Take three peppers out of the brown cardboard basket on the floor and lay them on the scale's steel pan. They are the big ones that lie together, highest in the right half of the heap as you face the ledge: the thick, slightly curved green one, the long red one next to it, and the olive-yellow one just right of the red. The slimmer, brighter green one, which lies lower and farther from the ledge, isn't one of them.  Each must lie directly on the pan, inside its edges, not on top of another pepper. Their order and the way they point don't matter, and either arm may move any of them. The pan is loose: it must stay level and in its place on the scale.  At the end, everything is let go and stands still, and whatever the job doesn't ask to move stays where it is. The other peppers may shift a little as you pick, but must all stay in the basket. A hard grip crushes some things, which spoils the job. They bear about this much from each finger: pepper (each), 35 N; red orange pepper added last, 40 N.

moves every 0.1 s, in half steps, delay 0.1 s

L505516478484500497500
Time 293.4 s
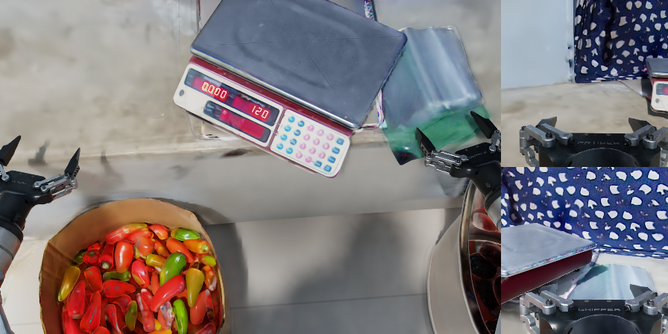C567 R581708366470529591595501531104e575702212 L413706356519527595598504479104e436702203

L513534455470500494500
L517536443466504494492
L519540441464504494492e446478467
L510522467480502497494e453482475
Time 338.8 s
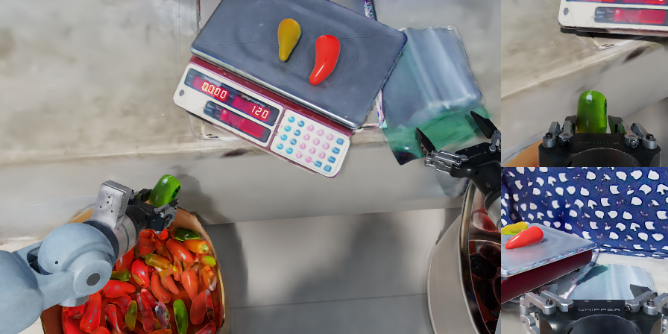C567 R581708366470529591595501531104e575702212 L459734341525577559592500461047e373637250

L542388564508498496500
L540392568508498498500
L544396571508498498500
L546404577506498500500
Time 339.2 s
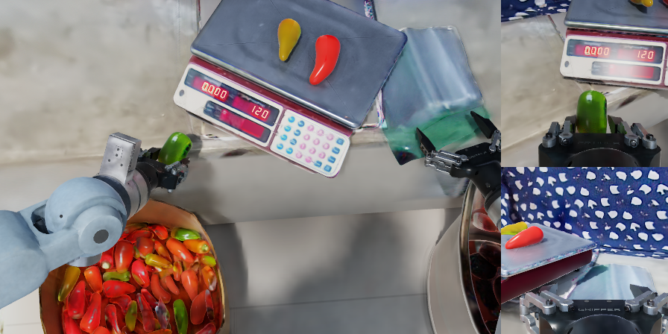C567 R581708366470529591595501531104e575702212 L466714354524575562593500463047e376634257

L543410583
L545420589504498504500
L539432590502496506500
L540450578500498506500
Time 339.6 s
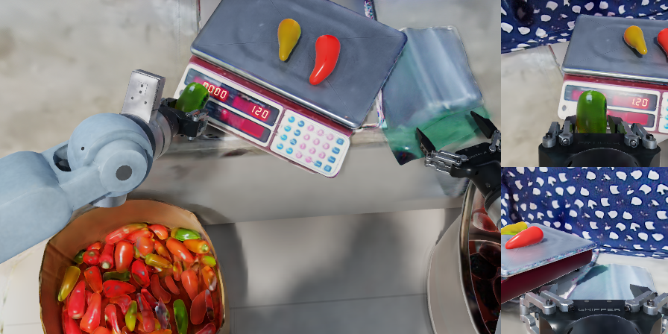C567 R581708366470529591595501531104e575702212 L476698371521575563593503465047e385630272

L532462574500498508500e554454567
L530474566498498508500e555446563
L528480568497498510500
L528492568495498510500
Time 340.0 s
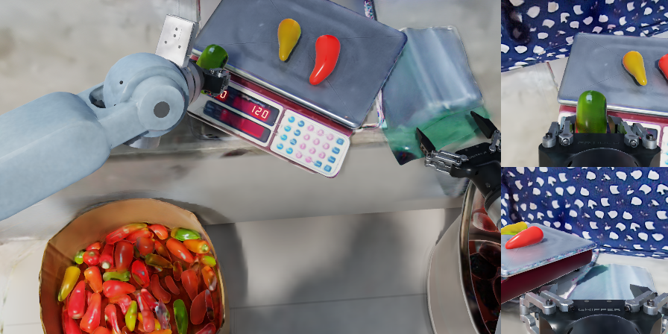C567 R581708366470529591595501531104e575702212 L482693383518577562594507465047e395625284

L530496566493498510500
L528496568493498510500e577450552
L530496570493498510500e585442551
L522494571495498512500
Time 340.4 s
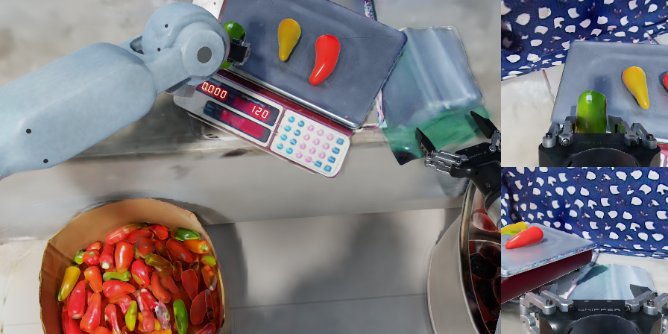C567 R581708366470529591595501531104e575702212 L489693395513581557593510465047e410619295

L522506565495498512500
L521514557495496510500e596450531
L515512549497498510500e591452523
L504504544500498508500
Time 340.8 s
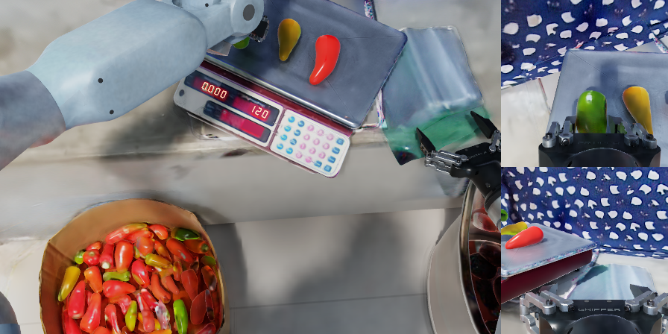C567 R581708366470529591595501531104e575702212 L496696407506584554592515465047e429610303

L498512528
L499520512e528492506
L500526504e524490503
L500514504
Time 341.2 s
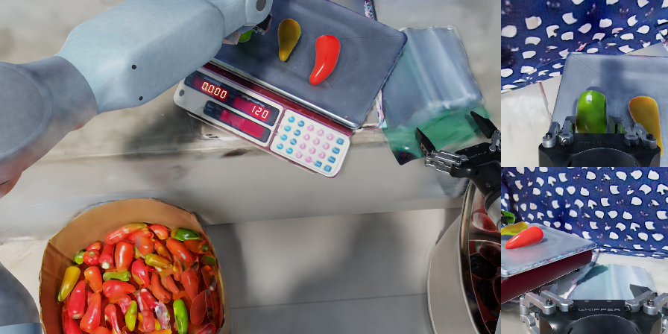C567 R581708366470529591595501531104e575702212 L496699410505584553593516466047e436608304

L500510506500500502500
L504512502
L504516500
L504516502e518494503
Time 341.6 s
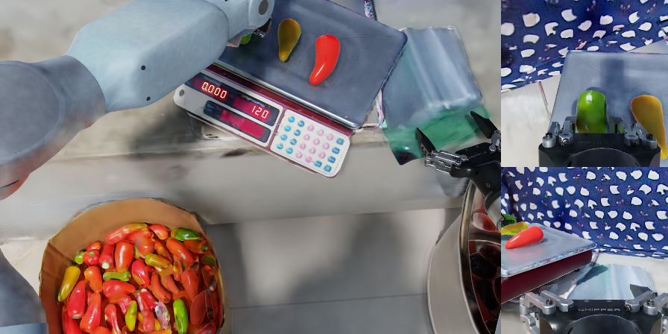C567 R581708366470529591595501531104e575702212 L495702411504585553593517466047e439608305

L504510502e520490501
L500500502502500504516
L500498500500500502516
L504498500500500500512
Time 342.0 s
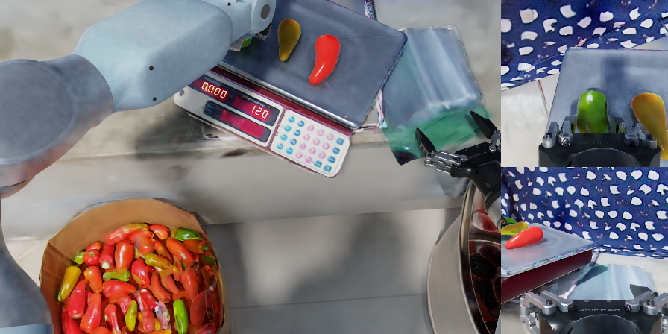C567 R581708366470529591595501531104e575702212 L496703411504585553592517466054e440607305

hold
hold
hold
hold
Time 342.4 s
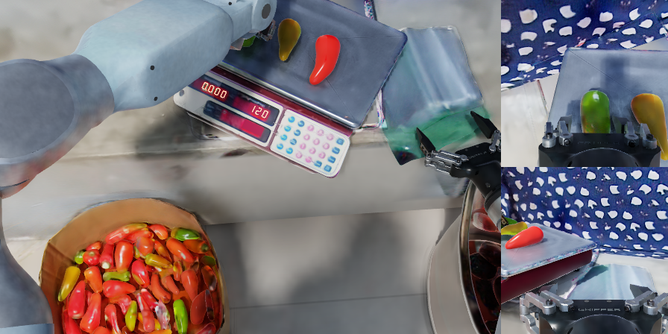C567 R581708366470529591595501531104e575702212 L496703411504585553593517466061e440606305

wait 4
L499458490
L497414478
L496398468
L496414456
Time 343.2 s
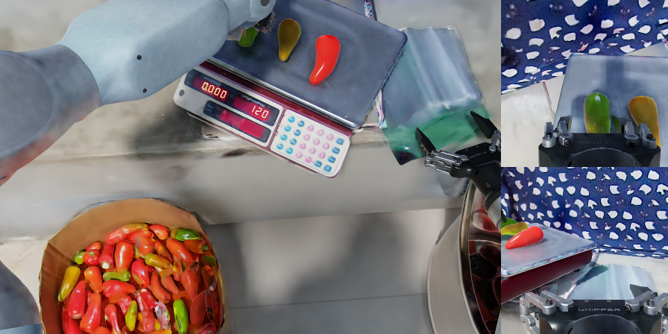C567 R581708366470529591595501531104e575702212 L495693409503585553593517467061e437601303

L495438442
L495448440
L495454440e468442470
L493454440e472438466
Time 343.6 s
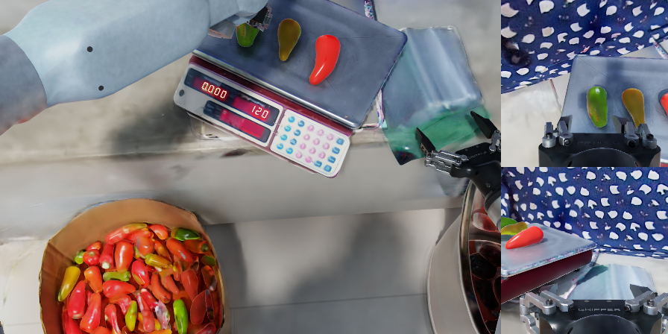C567 R581708366470529591595501531104e575702212 L493680398503585553593517467061e429590298

L492472463
L497492488
L500504496
hold
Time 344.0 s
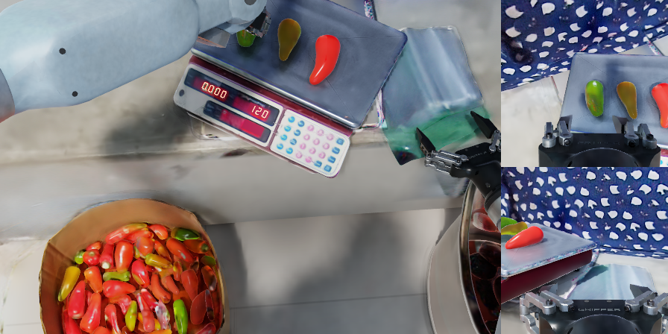C567 R581708366470529591595501531104e575702212 L492675393504584553593517466061e426583295

hold
hold
hold
hold
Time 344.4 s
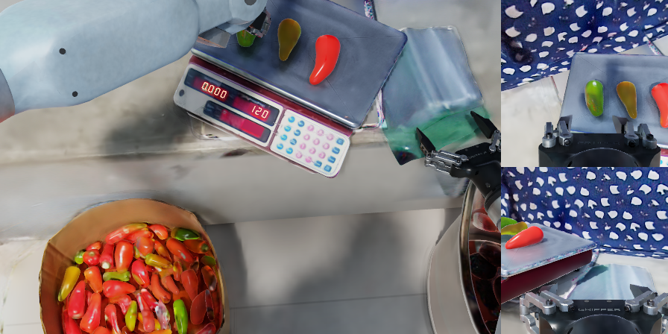C567 R581708366470529591595501531104e575702212 L493675392504584553593517466061e426583295

hold
hold
hold
hold
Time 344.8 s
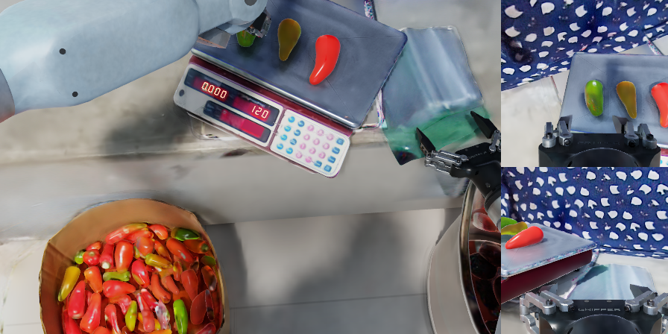C567 R581708366470529591595501531104e575702212 L493675392504585553593517466061e426583295

hold
hold
hold
hold
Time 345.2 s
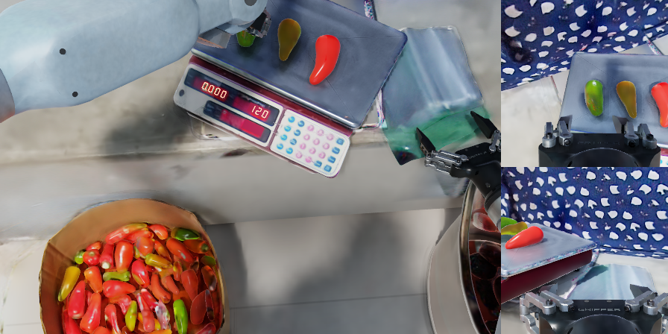C567 R581708366470529591595501531104e575702212 L493675392504585553593517466061e426583295

done
